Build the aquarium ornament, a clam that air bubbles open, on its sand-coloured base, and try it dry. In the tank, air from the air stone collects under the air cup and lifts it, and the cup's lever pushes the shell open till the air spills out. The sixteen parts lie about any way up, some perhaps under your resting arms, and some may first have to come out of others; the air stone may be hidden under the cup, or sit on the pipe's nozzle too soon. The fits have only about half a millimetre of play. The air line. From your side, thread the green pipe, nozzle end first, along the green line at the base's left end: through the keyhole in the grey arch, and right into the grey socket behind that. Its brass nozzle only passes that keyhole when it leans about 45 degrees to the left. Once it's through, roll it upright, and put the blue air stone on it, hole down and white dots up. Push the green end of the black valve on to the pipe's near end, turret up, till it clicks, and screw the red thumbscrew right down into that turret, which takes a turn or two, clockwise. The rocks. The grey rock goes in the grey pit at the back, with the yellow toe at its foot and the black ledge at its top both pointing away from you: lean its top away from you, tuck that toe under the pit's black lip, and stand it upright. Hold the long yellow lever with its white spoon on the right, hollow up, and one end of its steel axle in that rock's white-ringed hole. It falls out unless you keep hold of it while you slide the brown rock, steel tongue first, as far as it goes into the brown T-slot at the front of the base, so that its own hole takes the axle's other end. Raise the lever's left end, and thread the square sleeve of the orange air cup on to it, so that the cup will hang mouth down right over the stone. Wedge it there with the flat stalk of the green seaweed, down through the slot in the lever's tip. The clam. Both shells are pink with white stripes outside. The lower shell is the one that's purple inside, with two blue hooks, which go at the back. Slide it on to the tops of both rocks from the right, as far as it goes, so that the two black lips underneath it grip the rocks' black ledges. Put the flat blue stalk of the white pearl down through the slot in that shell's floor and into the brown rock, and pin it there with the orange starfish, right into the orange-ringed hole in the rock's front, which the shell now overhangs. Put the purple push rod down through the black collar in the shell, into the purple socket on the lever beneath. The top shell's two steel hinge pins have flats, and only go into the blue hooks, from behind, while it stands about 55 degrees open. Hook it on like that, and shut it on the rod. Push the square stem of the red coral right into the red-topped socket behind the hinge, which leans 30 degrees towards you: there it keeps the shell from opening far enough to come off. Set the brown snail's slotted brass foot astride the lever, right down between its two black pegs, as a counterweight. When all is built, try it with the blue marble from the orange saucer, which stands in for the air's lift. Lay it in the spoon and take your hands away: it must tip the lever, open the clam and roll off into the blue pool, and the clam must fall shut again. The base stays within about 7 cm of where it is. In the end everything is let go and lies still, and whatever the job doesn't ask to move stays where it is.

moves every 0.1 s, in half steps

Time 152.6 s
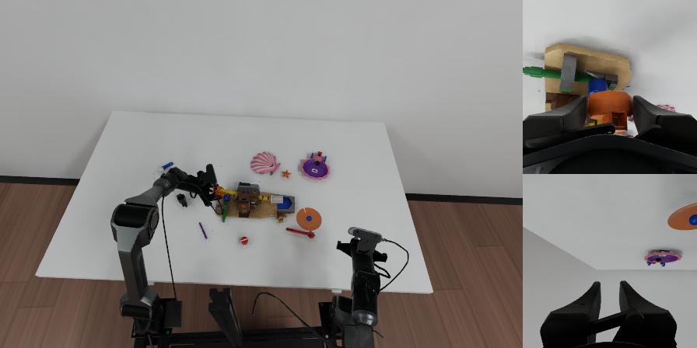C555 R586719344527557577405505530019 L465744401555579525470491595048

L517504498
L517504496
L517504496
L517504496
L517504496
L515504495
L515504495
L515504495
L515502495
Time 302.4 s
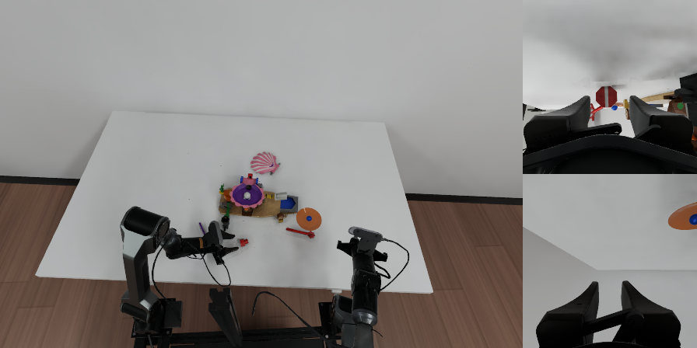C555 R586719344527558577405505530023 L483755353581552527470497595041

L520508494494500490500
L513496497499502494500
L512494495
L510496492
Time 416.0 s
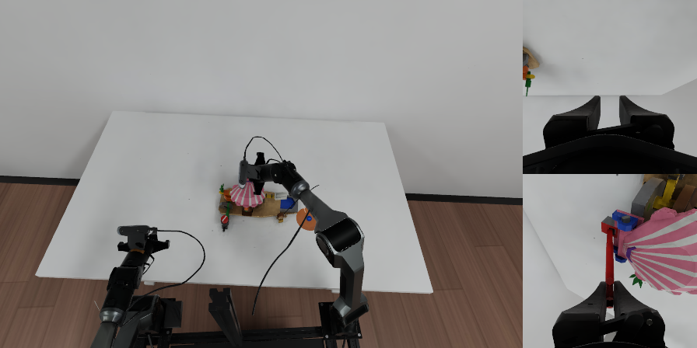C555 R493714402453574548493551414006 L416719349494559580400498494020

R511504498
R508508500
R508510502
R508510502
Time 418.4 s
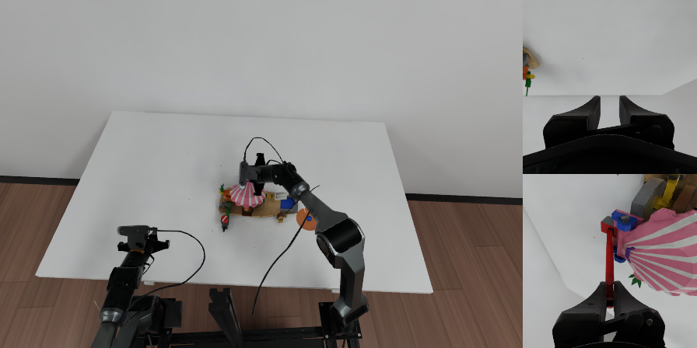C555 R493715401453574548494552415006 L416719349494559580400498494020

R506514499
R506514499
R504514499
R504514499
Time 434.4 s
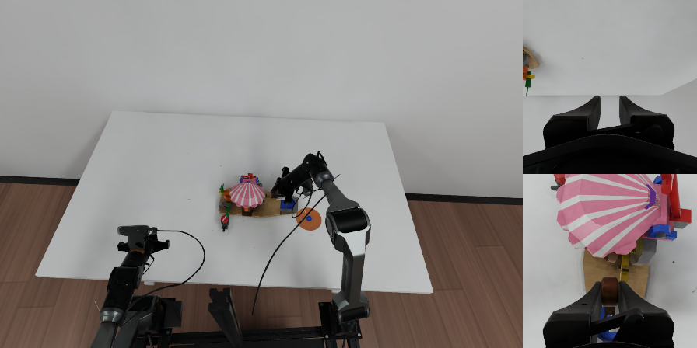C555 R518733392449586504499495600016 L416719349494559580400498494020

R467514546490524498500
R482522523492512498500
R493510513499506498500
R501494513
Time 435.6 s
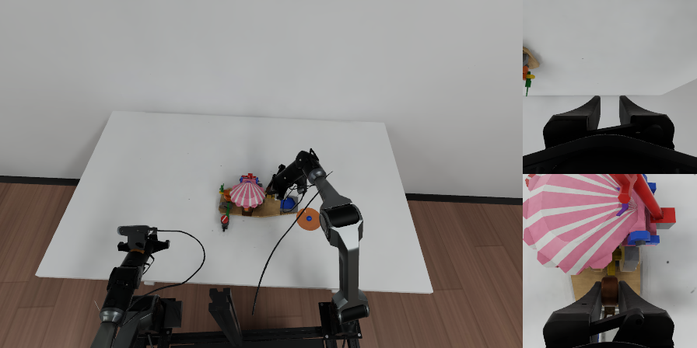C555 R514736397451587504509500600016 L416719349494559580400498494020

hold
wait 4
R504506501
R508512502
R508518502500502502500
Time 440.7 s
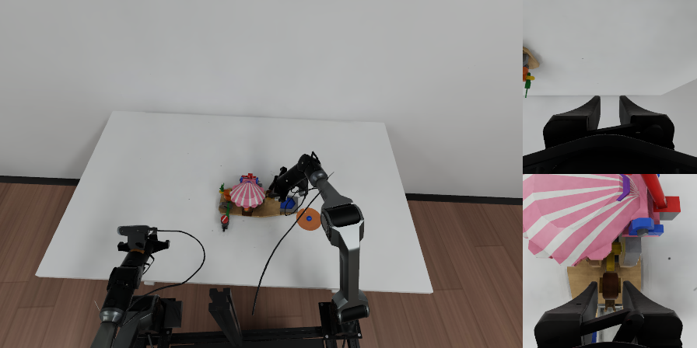C555 R517738397451587506507497600025 L416719349494559580400498494020

R587462479541438466500
R600490470546416453512
R603508463543406447512
R607524457533402446507
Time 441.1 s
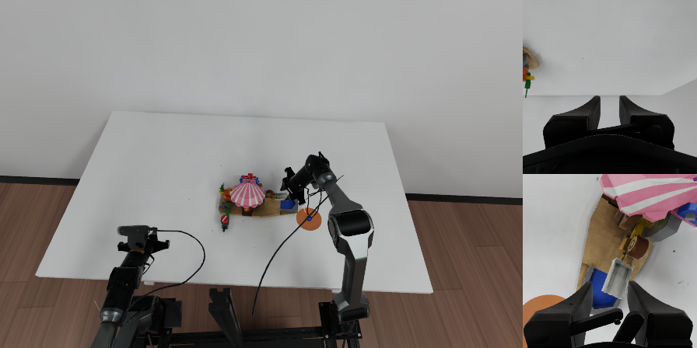C555 R531736391468594508460479589036 L416719349494559580400498494020

R607534457527400447500
R606544453516402450500
R600550450509404455500
R589548453501414461500
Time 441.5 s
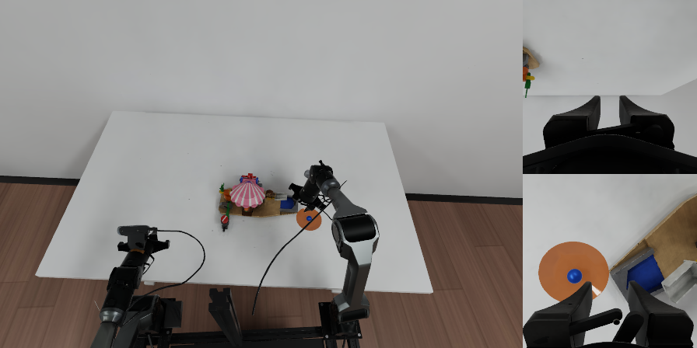C555 R546743383489599503415489552037 L416719349494559580400498494020

R579544459498422467500
R553548476499448477500
R531554489501470486500
R517540498501488494500
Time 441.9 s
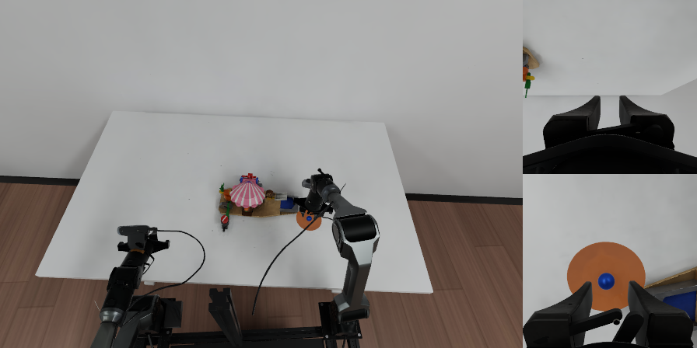C555 R553751378499600500403499526037 L416719349494559580400498494020

R510524500501496496500
R506510499
R506504499
R506504499
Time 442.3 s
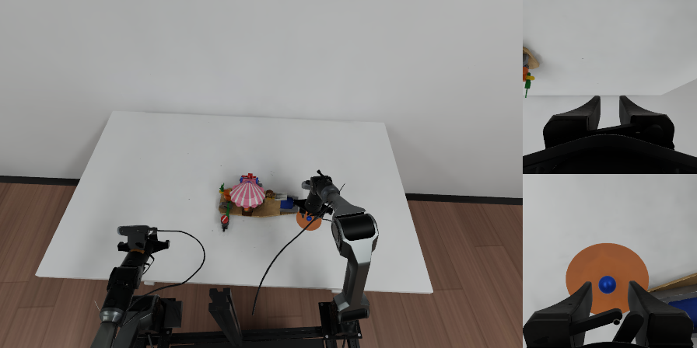C555 R553752378499600500403499525037 L416719349494559580400498494020

R506504499
R506504499
R504504499
hold
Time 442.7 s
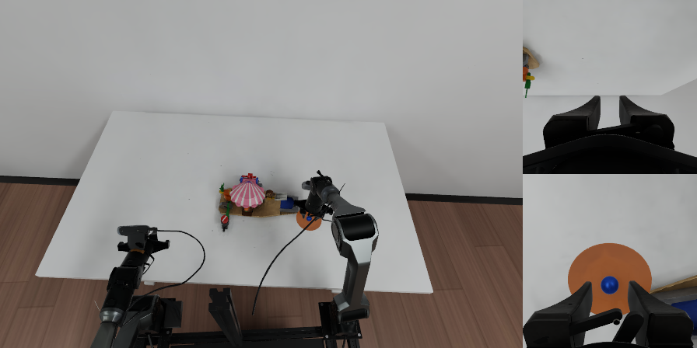C555 R554753378500600500403500524037 L416719349494559580400498494020

hold
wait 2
R500508500
R498514500
R498520500
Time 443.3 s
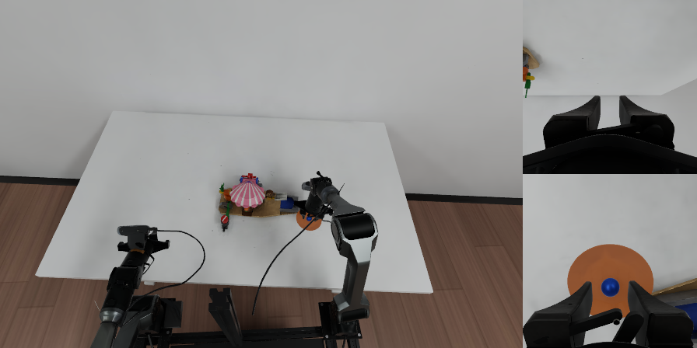C555 R554754378500600500403500524037 L416719349494559580400498494020

R498514501
R498512501
R498512501
R498516501
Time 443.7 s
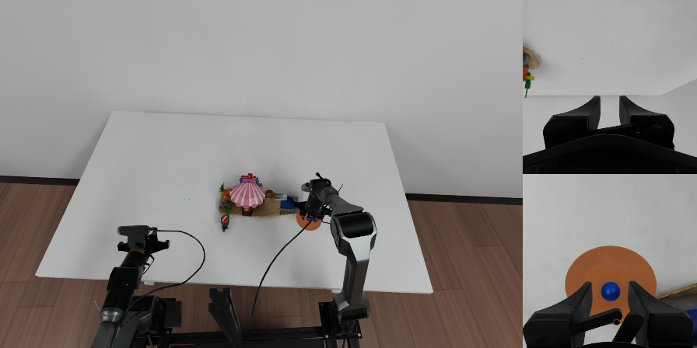C555 R554756378500600500403501524037 L416719349494559580400498494020

R498516500
R496510499
R496504499
R496500501500500502495
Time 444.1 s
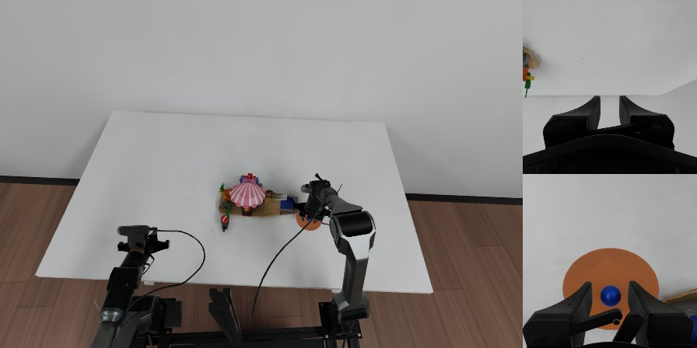C555 R554758378501600500403501524036 L416719349494559580400498494020

R496500501500500502495
R498500500500500502495
R498498501501500502495
R498498501501500502495
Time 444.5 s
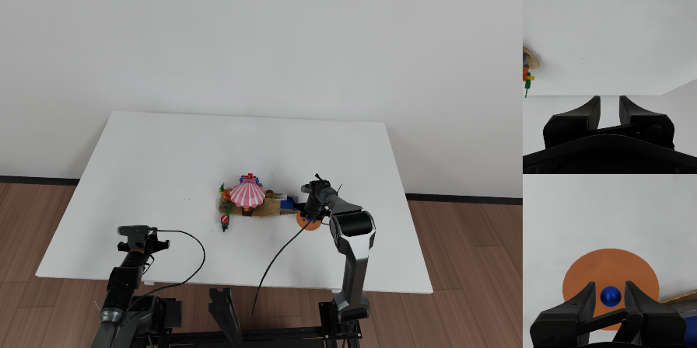C555 R554759378501600500403501524029 L416719349494559580400498494020

R498498500500500500495
R498498500500500500495
R500498500500500500495
R500498500500500500495
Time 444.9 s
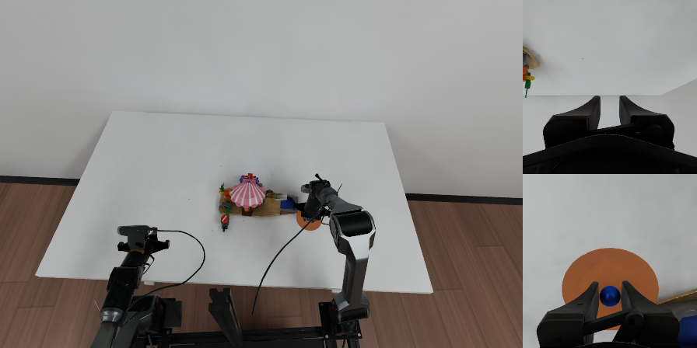C555 R554759378500600500403500524022 L416719349494559580400498494020

R500500500500500500495
R500500500500500500495
R500498500500500500495
R500500500500500500508
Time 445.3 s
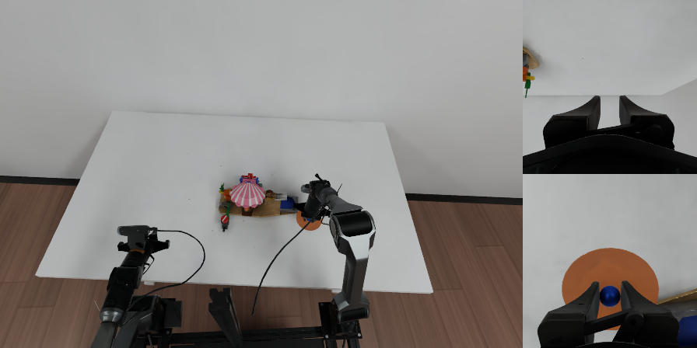C555 R554759378500600500403500524022 L416719349494559580400498494020

hold
hold
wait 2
R498468500501508504500
R496438501502514509500
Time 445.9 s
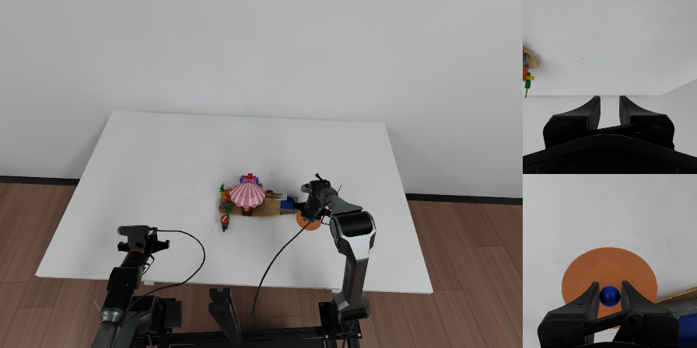C555 R554757378499600501403499525022 L416719349494559580400498494020

R476420513504540528500
R460418523506564545500
R444424530500582560500
R435430532496588569500
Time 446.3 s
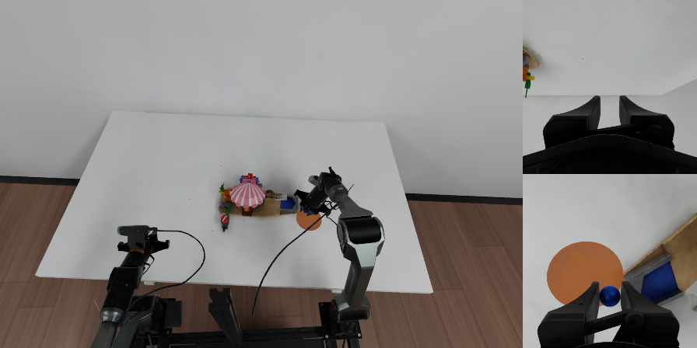C555 R547745381477597506420477555022 L416719349494559580400498494020

R428434534487588573500
R427438538480586575500
R427446540471584579500
R426452542465582580500
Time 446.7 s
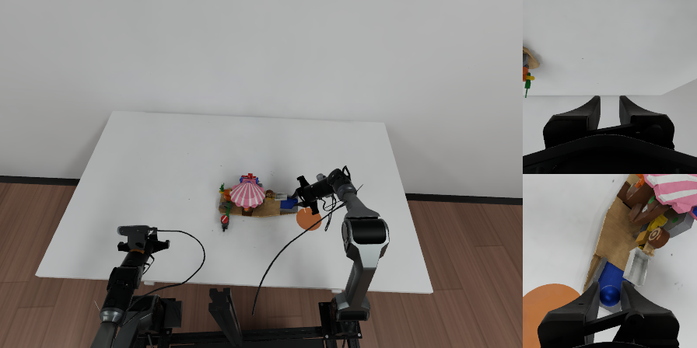C555 R537737387449585516462462584022 L416719349494559580400498494020

R432466544458578581500
R435476540453574579500
R443488534452562573500
R446496530452552565500
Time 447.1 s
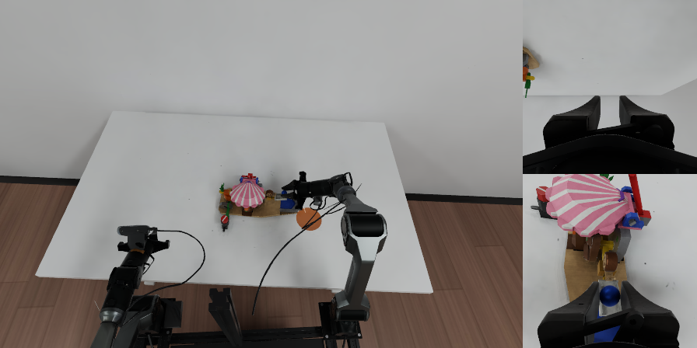C555 R526733395425560527520481596022 L416719349494559580400498494020

R460512519464536547500
R471526512474524533500
R481522502487510520500
R488512499493504511500
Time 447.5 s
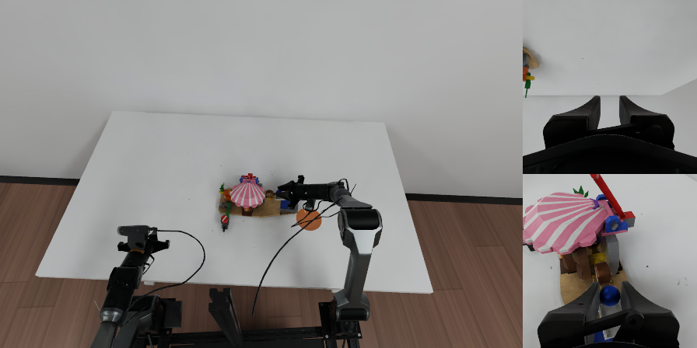C555 R522737397420552531535499594022 L416719349494559580400498494020

R492500498
R493496496
R493498496
R493498496
R495498497
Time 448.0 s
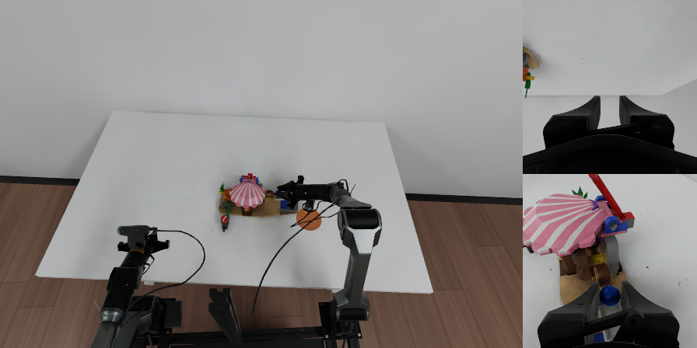C555 R522737397420551531536500593022 L416719349494559580400498494020

R497498497
hold
hold
hold
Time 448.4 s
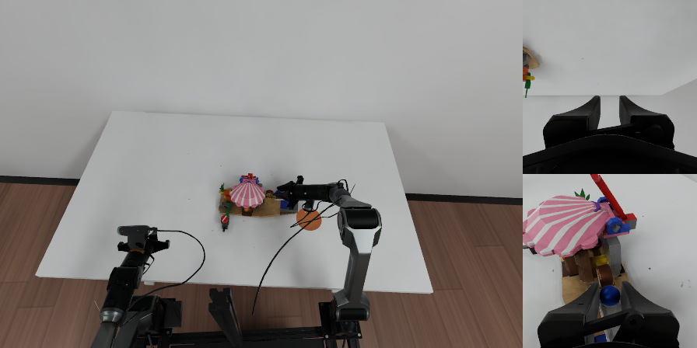C555 R521737397419550530535500594022 L416719349494559580400498494020

hold
R503498503
R507496504
R505502503
R503508503
R503514503
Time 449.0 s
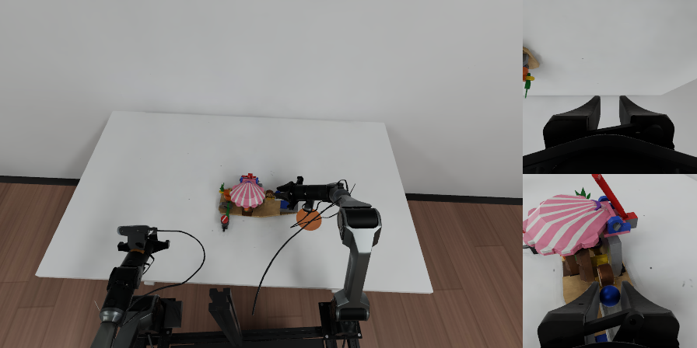C555 R521738397419550530535501594022 L416719349494559580400498494020

R503516503
R501520502
R502520500
R502516500
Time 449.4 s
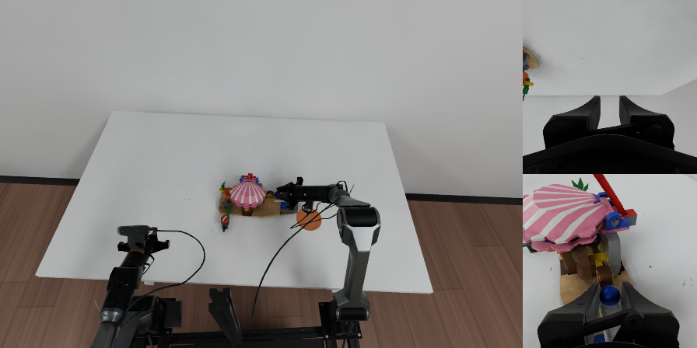C555 R521739397418549530535501594022 L416719349494559580400498494020

R502512499
R502508499
R502508499
R502508499
R502506499
R502506499
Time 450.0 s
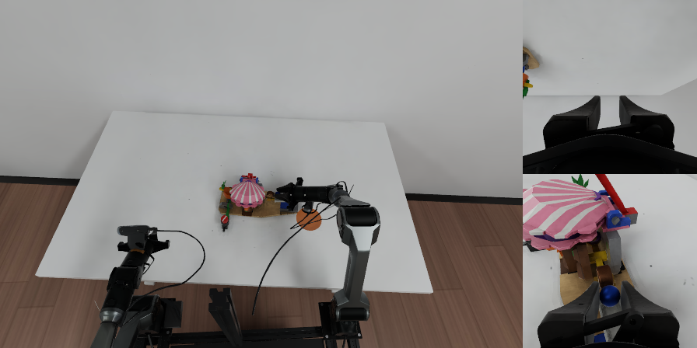C555 R521740397418549530535501594022 L416719349494559580400498494020

R502506500
R502504500
hold
hold
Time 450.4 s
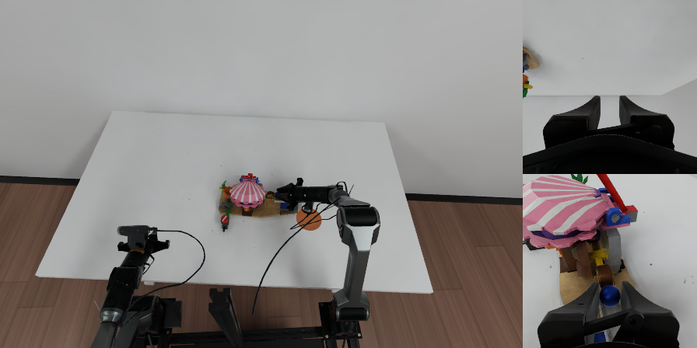C555 R521740397419550530535501594022 L416719349494559580400498494020

hold
R500500500500500500514
R500500500500500500509
hold
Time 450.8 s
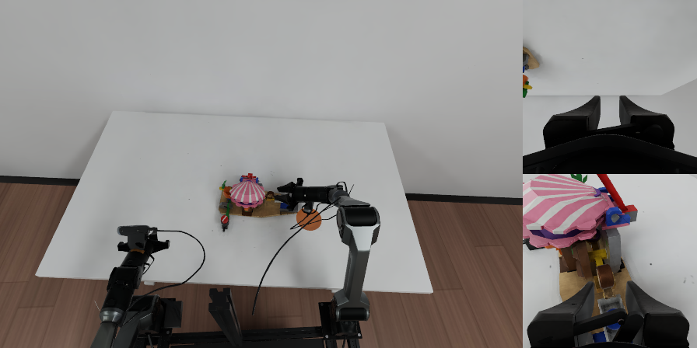C555 R521740397419550530535501594032 L416719349494559580400498494020

hold
hold
hold
hold
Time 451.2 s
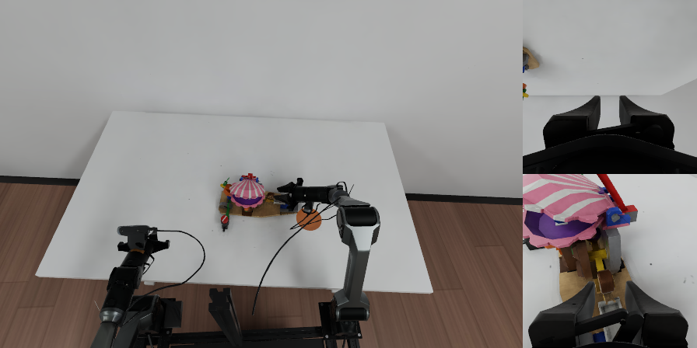C555 R521741397419550530535501594031 L416719349494559580400498494020

R518478494
R538454488
R556432482
R561418477
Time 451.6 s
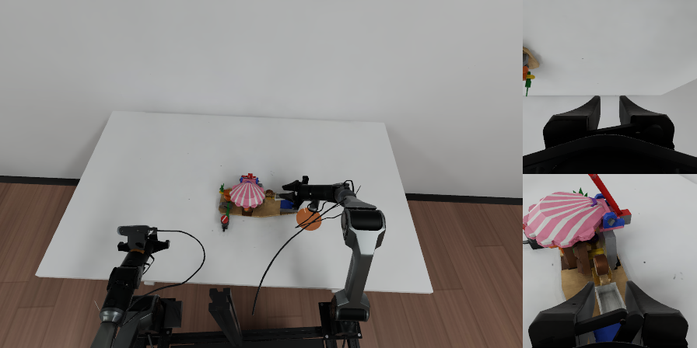C555 R527734396420550532536500593031 L416719349494559580400498494020

R542442479
R520468484
R504486491
R501490494
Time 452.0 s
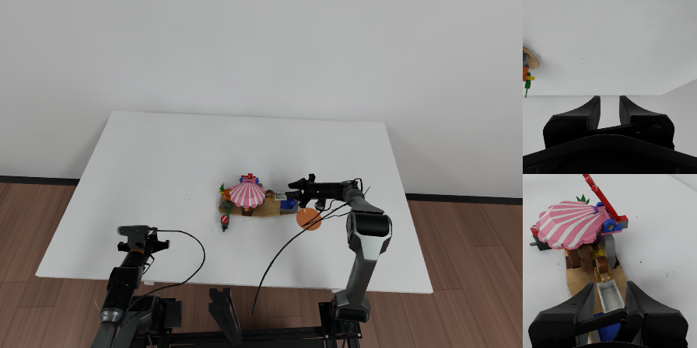C555 R531730394419550531536500593031 L416719349494559580400498494020

R501490494
R501492496
R500494498
hold
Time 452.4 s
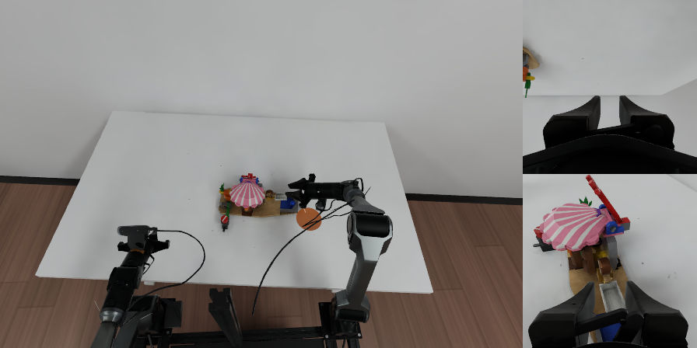C555 R531729394419550530535500594031 L416719349494559580400498494020

hold
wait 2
R516500485510496482500
R532500469522488466500
R557502450536480443500
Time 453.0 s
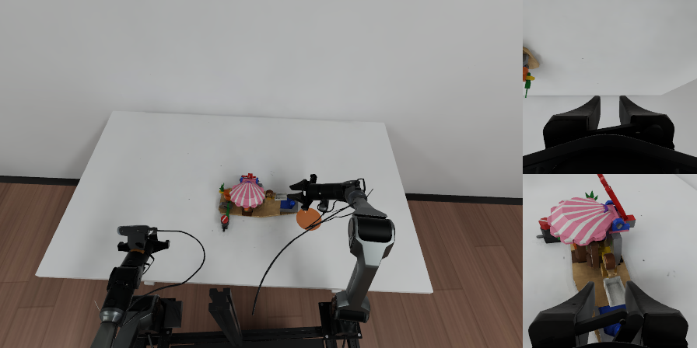C555 R533727390422556530531491595031 L416719349494559580400498494020

R574506439548474429500
R583506433552468420500
R588504432553464416500
R592502433552460411500
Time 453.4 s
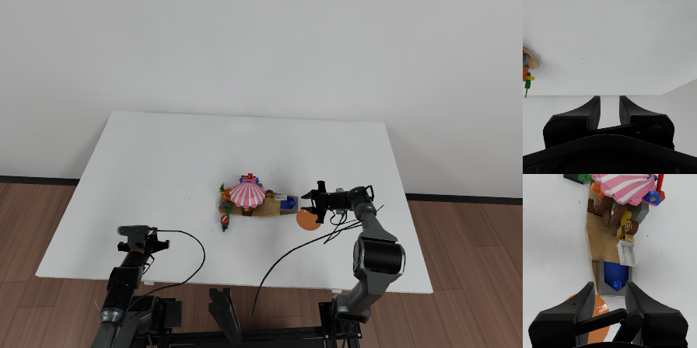C555 R545727378444575535502458591031 L416719349494559580400498494020

R594500434552458411500
R595496436550456411500
R595494438548456411500
R594488440546456408500
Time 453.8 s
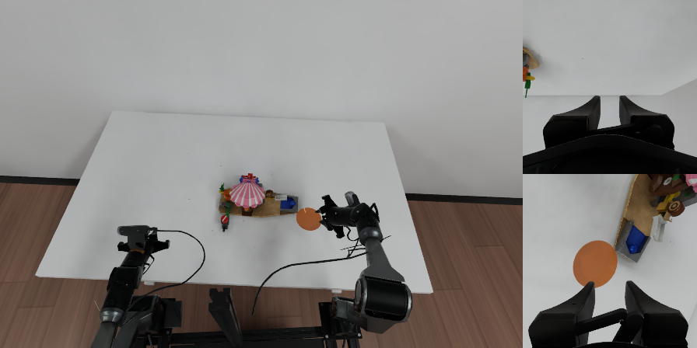C555 R557726366468584544463446576031 L416719349494559580400498494020

R594484440546456408500
R596480442545458406500
R593476444543460403500
R591474445539464402500
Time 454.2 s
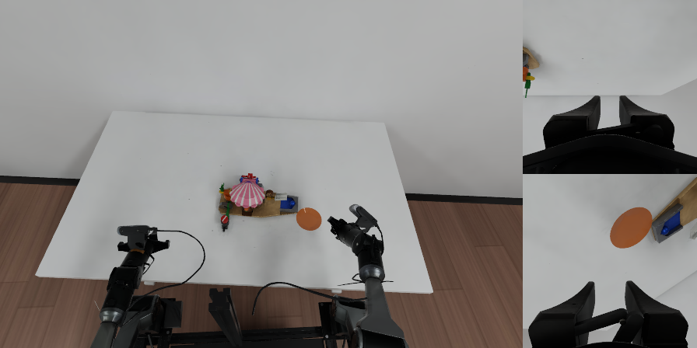C555 R573724352500579561420463548031 L416719349494559580400498494020

R587474446536468402500
R575474454531474411500
R564472462528480418500
R539474482521486447500
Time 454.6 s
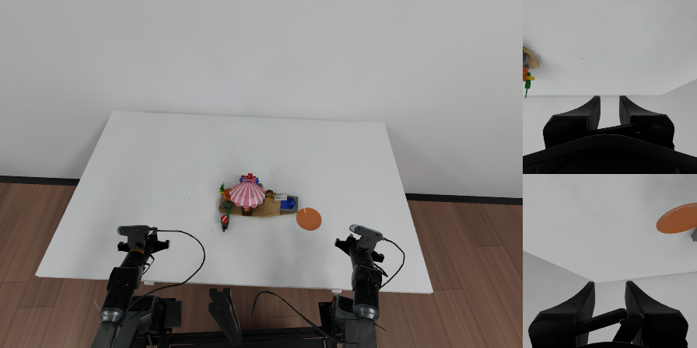C555 R584721344522564573406495534031 L416719349494559580400498494020

R521480499511492470500
R506484508507496487500
R504486511508496494500
R502486511507498496500
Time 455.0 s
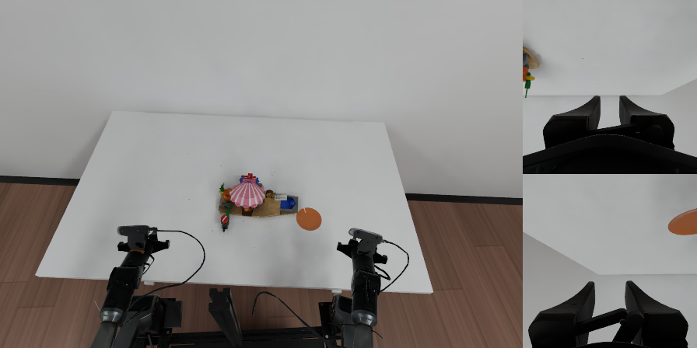C555 R587720342528560575405505531031 L416719349494559580400498494020

R500486510507496496500
R500490508505498497500
R499494506
R499496504
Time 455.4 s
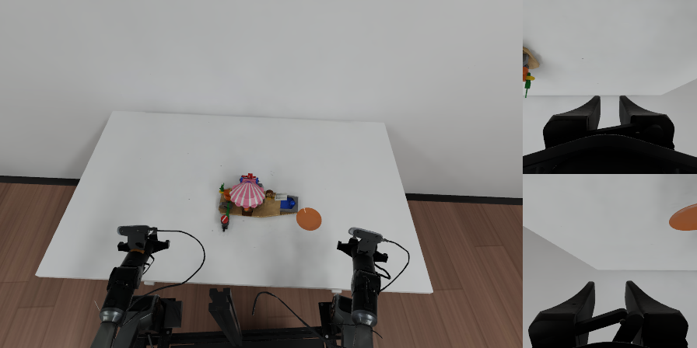C555 R587719343528557577405506530031 L416719349494559580400498494020

hold
hold
hold
hold
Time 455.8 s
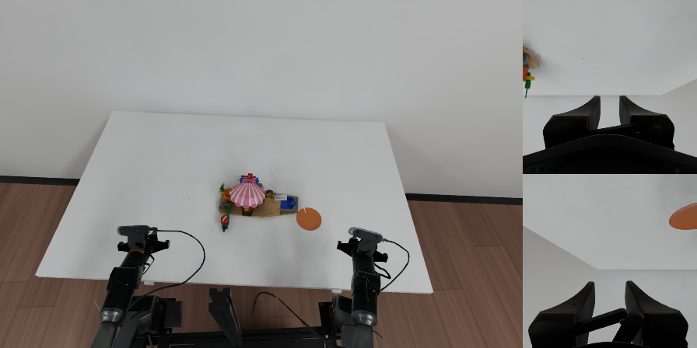C555 R587719343528557577405506530031 L416719349494559580400498494020

hold
hold
hold
hold
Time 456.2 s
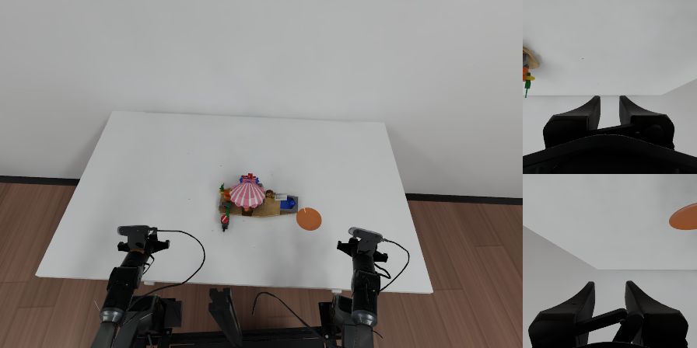C555 R587719343528557577405506530031 L416719349494559580400498494020

hold
hold
hold
hold
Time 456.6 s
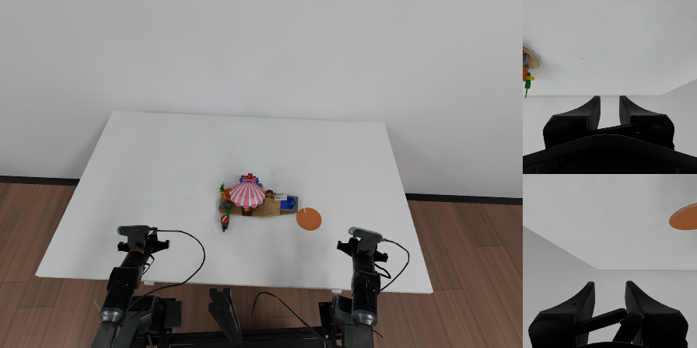C555 R587719343528557577405506530031 L416719349494559580400498494020

hold
